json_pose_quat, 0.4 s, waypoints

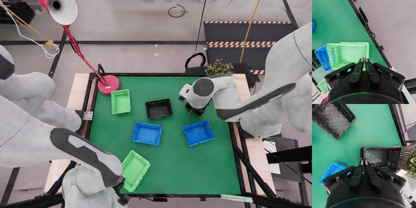R 74 -192 124, 17 -13 -98, 78 -58 22, 5. L -319 185 124, 19 -13 -97, -81 54 -23, 5. Camera -256 13 922, 40 1 -92, 0 -100 -1
{"right": {"position": [0.074, -0.192, 0.124], "rotation": [0.100, 0.888, 0.447, 0.048], "gripper": 0.005}, "left": {"position": [-0.319, 0.185, 0.124], "rotation": [0.054, -0.470, 0.875, -0.104], "gripper": 0.005}}

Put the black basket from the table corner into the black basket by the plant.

{"right": {"position": [0.072, -0.190, 0.080], "rotation": [0.103, 0.889, 0.444, 0.052], "gripper": 0.004}, "left": {"position": [-0.327, 0.182, 0.082], "rotation": [0.052, -0.470, 0.875, -0.100], "gripper": 0.004}}
